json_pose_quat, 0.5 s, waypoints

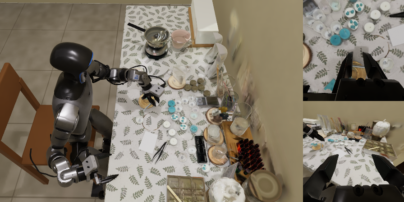R 164 -271 195, 89 38 -26, 40 -92 0, 82. L 335 99 65, 44 -32 -84, -58 -81 1, 23. Camera 315 -579 1101, 0 55 -83, 100 1 0
{"right": {"position": [0.164, -0.271, 0.195], "rotation": [0.125, -0.778, -0.160, -0.595], "gripper": 0.082}, "left": {"position": [0.335, 0.099, 0.065], "rotation": [0.089, 0.914, -0.293, 0.267], "gripper": 0.023}}

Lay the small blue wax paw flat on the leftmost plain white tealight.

{"left": {"position": [0.294, 0.171, 0.055], "rotation": [0.048, 0.937, -0.296, 0.179], "gripper": 0.024}}
